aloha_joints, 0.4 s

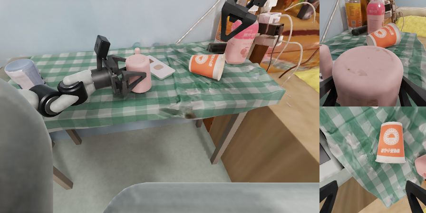R joints -108 49 -70 -103 48 70 -55, 470 -109 203, 24 14 -96, 89 -43 16, 89. L joints -63 75 -85 -107 71 -35 -33, 483 130 76, 48 -88 -5, -88 -48 -1, 72. Torso joints 280. Base. Camera 64 60 345, 69 1 -72, 0 -100 0
[-1.105, 1.315, -1.487, -1.873, 1.238, -0.604, -0.577, 0.80, -1.884, 0.852, -1.215, -1.803, 0.846, 1.223, -0.963, 0.99, 0.280, 0.000, 0.000, 0.000]

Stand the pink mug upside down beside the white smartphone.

[-1.097, 1.309, -1.489, -1.865, 1.234, -0.609, -0.573, 0.74, -1.884, 0.852, -1.215, -1.803, 0.846, 1.223, -0.963, 0.99, 0.280, 0.000, 0.000, 0.000]
